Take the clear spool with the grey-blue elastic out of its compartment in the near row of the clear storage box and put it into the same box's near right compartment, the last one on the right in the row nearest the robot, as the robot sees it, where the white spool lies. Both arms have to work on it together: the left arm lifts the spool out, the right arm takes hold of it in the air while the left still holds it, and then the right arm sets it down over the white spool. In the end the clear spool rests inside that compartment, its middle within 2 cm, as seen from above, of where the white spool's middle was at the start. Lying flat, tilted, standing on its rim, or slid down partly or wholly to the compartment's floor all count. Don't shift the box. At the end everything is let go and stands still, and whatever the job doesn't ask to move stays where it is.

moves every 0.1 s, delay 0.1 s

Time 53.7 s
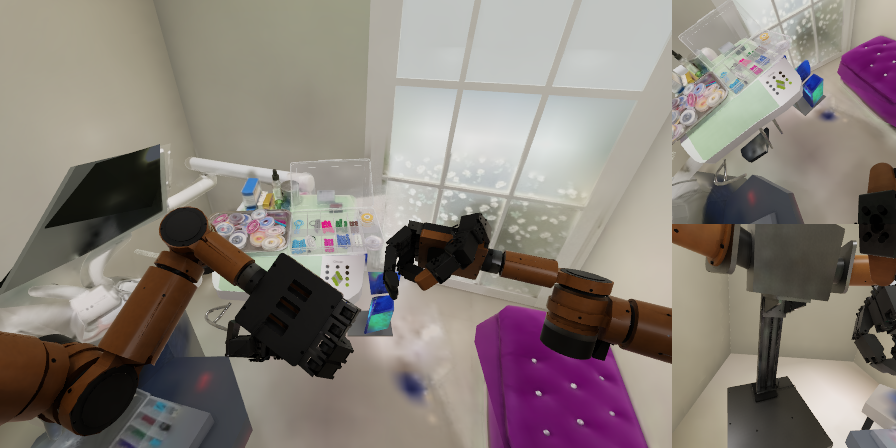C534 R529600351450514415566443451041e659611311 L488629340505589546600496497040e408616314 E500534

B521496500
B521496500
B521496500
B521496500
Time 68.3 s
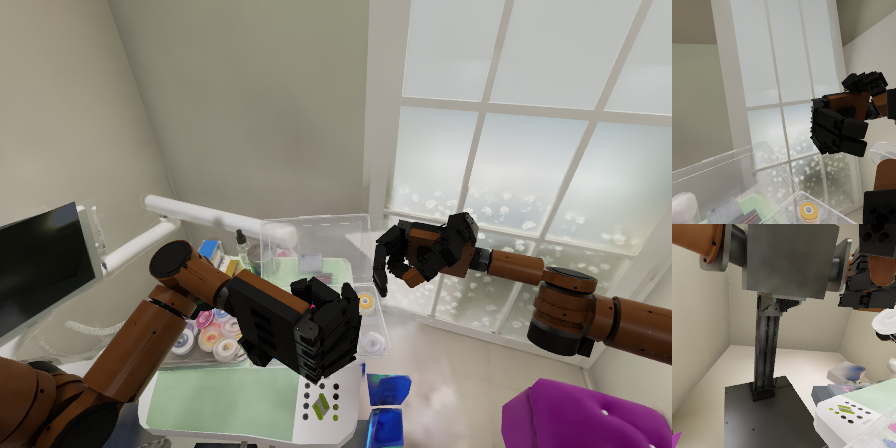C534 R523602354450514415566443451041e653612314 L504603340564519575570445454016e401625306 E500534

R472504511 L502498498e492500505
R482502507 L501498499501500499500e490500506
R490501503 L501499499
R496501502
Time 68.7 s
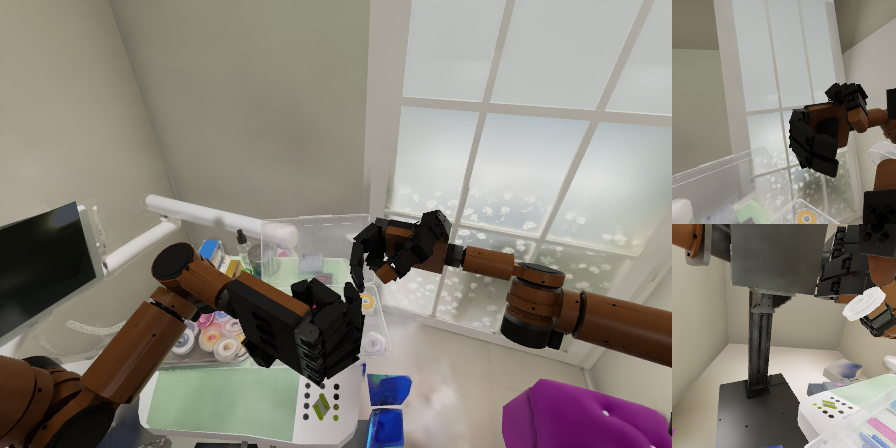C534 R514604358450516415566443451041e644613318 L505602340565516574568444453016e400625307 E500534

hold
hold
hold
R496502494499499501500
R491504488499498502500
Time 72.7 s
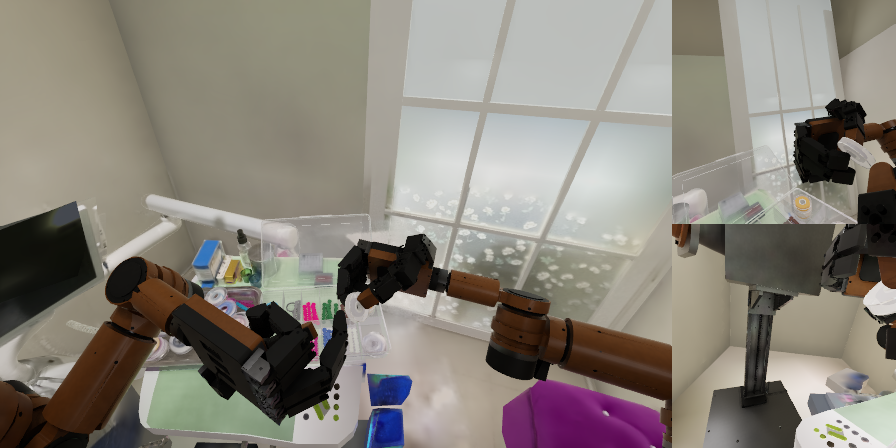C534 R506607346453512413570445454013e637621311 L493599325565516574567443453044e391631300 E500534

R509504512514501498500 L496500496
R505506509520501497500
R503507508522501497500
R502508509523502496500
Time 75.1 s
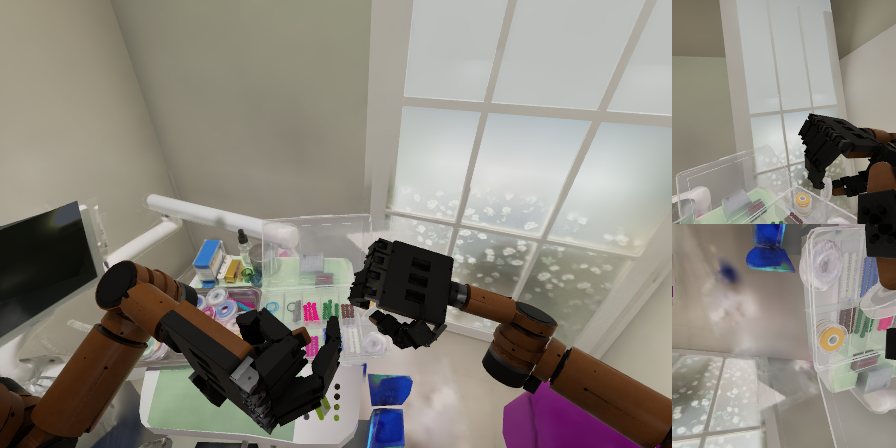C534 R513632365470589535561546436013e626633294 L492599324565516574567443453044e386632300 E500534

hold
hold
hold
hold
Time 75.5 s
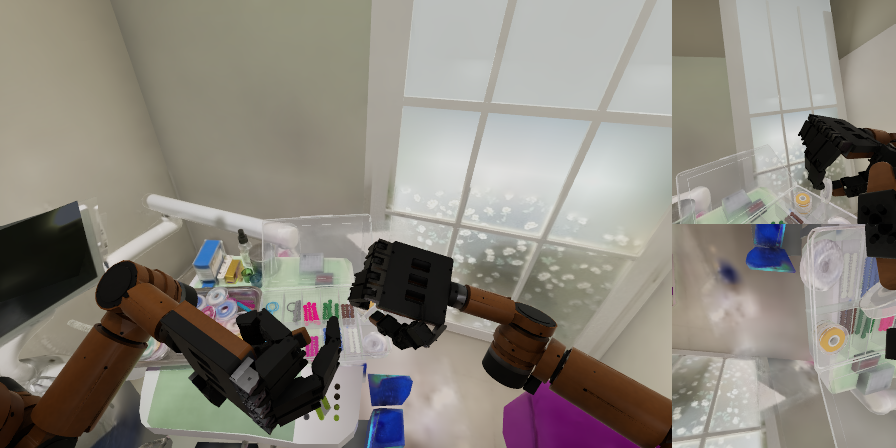C534 R513632365470589535561546436013e626633293 L491599324565516574567443453044e386632300 E500534

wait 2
R502507500
R503514500
R504522499
R505527499500500501500
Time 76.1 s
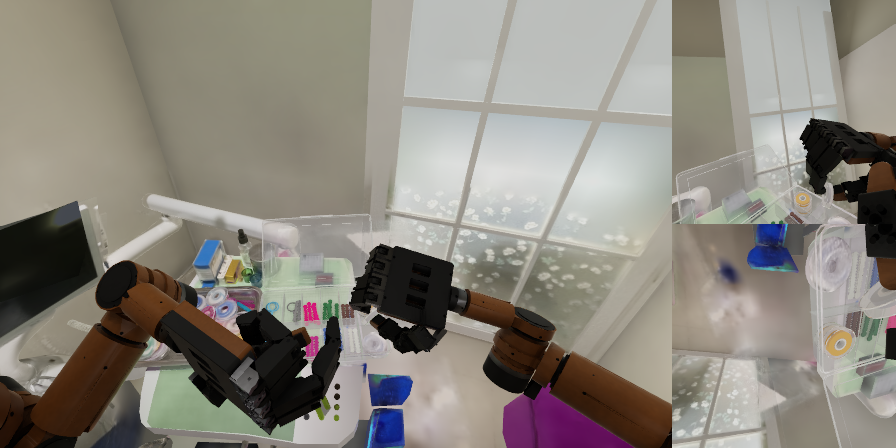C534 R514636365470588536561547436013e626634292 L491599324565516574567443453044e386632300 E500534

R503521499
R501514499
R500510500
R500509500
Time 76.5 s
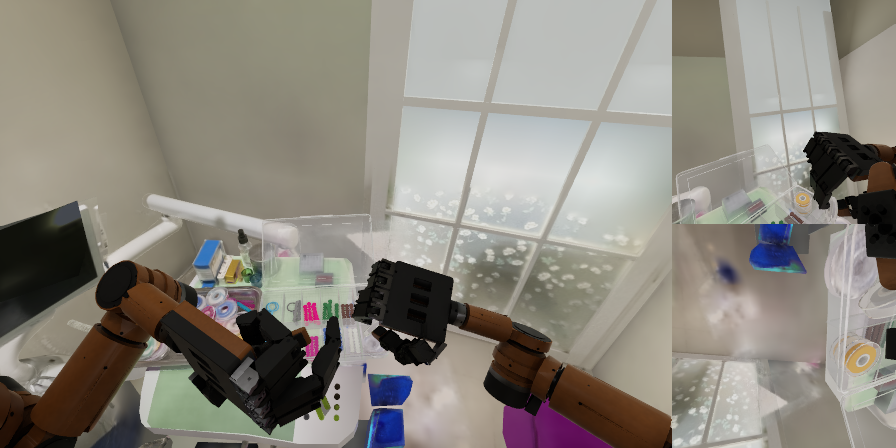C534 R515644364469588536561547436013e624635289 L491599324565516574567443453044e386632300 E500534

R500505500
hold
hold
hold
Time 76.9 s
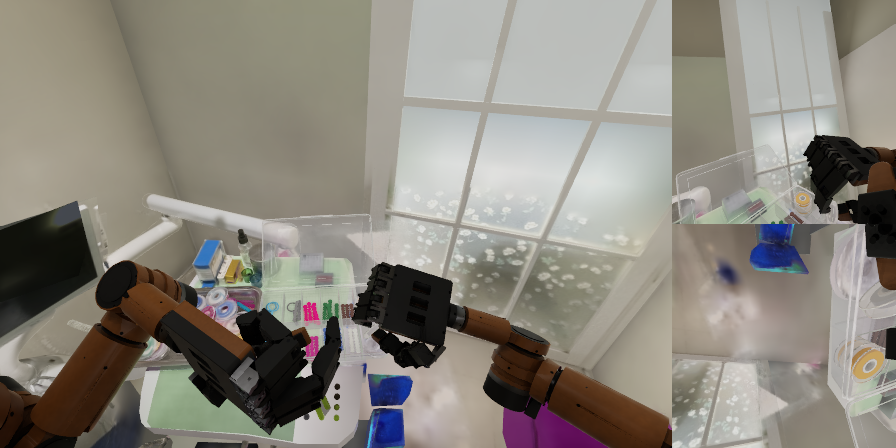C534 R515646364469588536561547436013e624635289 L491599324565516574567443453044e386632300 E500534

R500500500500500500514
R500500500500500500514
R500500500500500500505
hold
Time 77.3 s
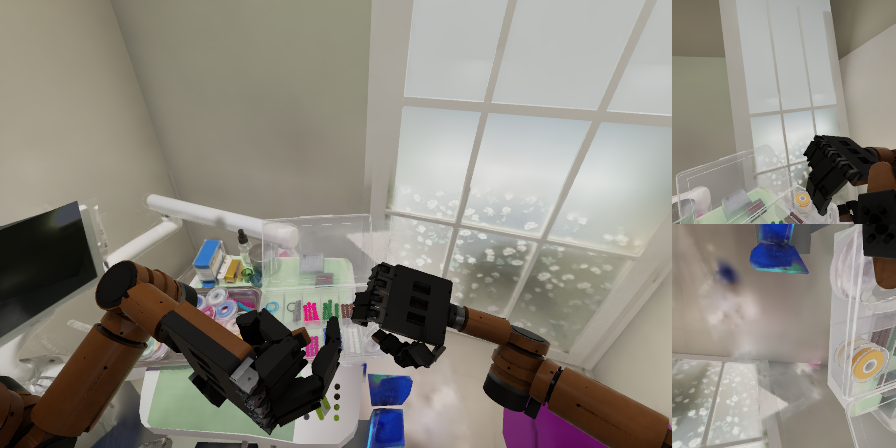C534 R515646364469588536561547436027e624635289 L491599324565516574567443453044e386632300 E500534

hold
hold
R501500499500500500508
R501499498500500500508
R503495497500500500509
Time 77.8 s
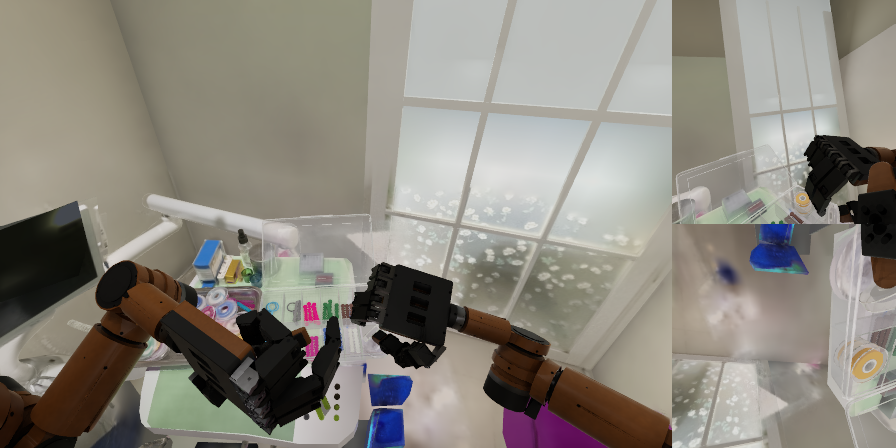C534 R516646364469588536561547436034e624635288 L491599324565516574567443453044e386632300 E500534

R505491495500500500506
R506486494500500500505
R506482494
R507473493
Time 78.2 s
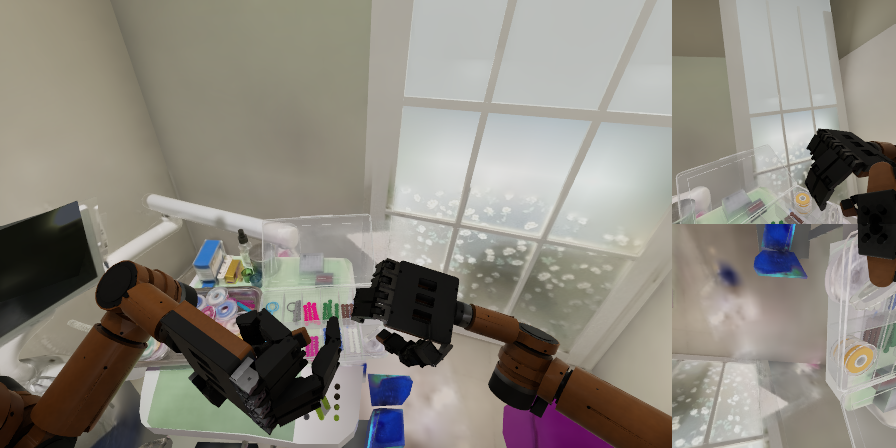C534 R517641362469588535560547436045e627635288 L491599324565516574567443453044e386632300 E500534

R508465492
R507467493
R506471495
R504481497
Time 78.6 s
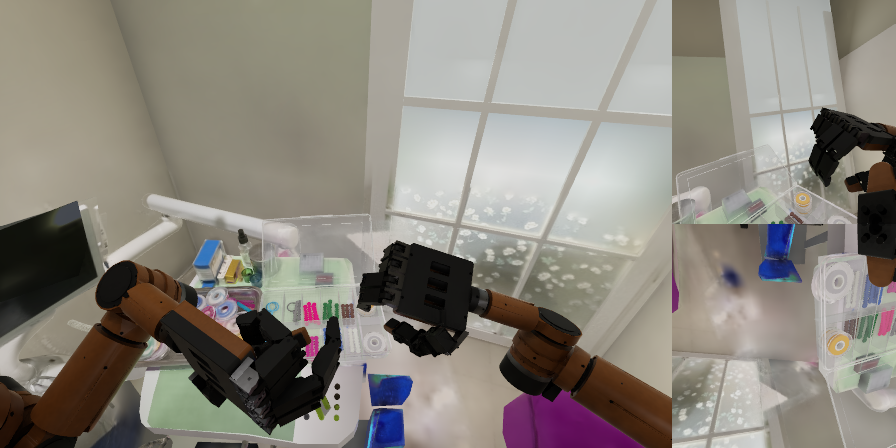C534 R520627359469588535560547435045e633634289 L491599324565516574567443453044e386632300 E500534

R503490498
R501496499
hold
hold
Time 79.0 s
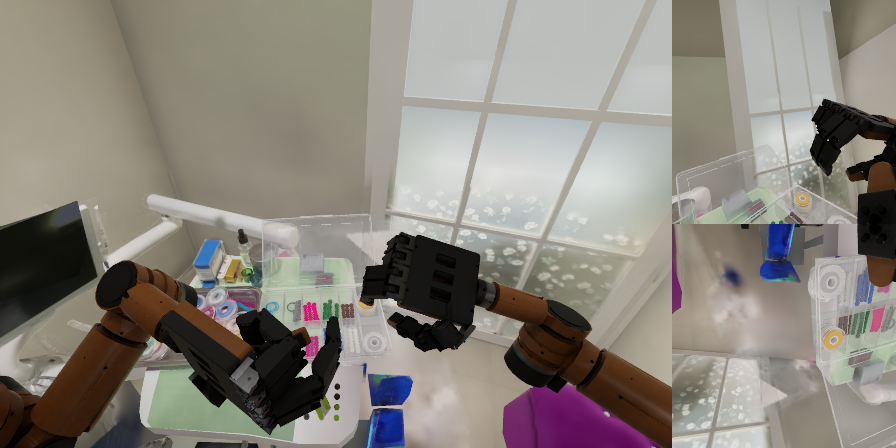C534 R521623358469588535560547436045e635633290 L491599324565516574567443453044e386632300 E500534

hold
hold
hold
hold
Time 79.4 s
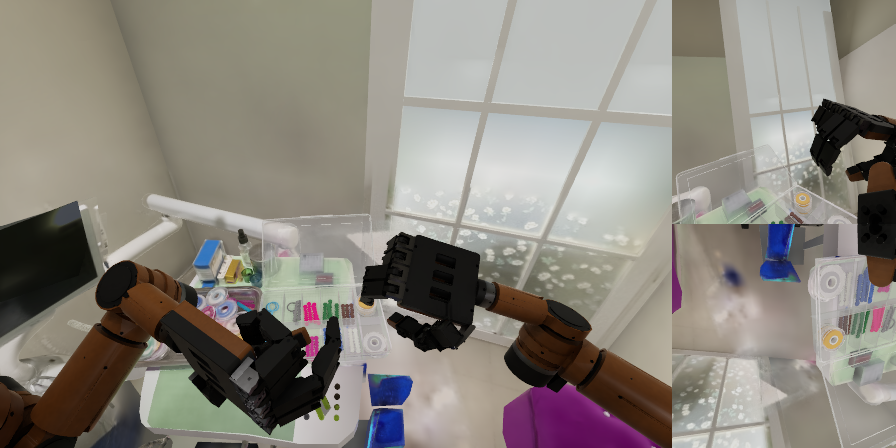C534 R521623358469588535561547436045e635633290 L491599324565516574567443453044e386632300 E500534

hold
hold
hold
hold
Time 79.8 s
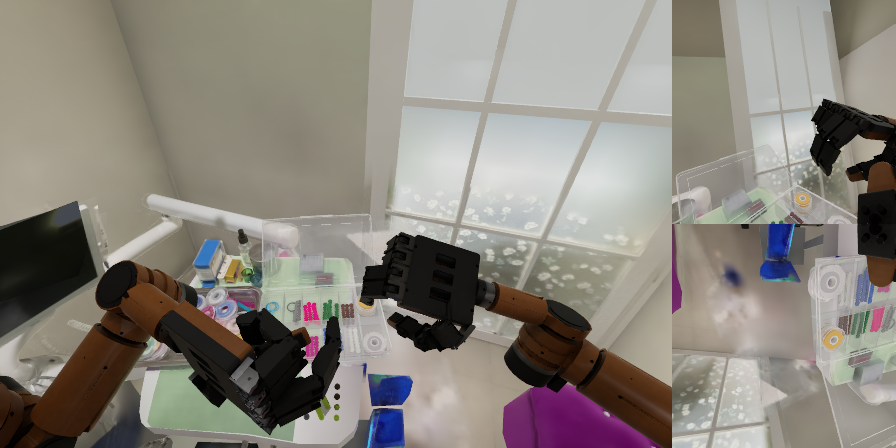C534 R521623358469588535561547436045e635633290 L491599324565516574567443453044e386632300 E500534

hold
hold
hold
hold
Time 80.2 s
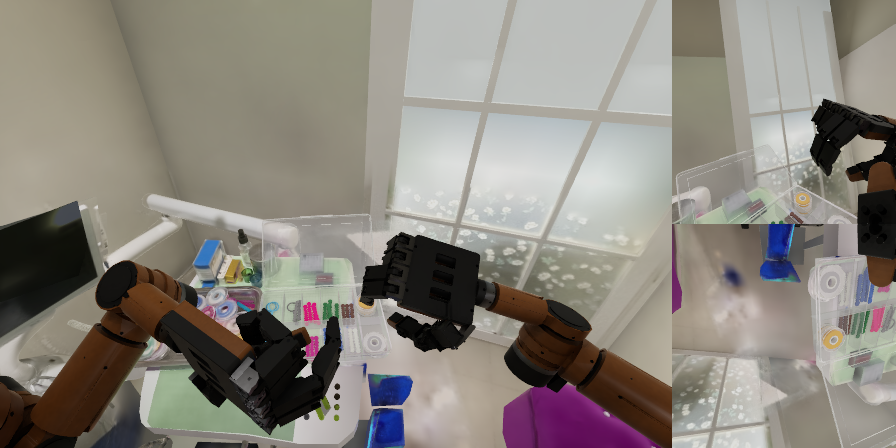C534 R521623358469588535561547436045e635633290 L491599324565516574567443453044e386632300 E500534

done
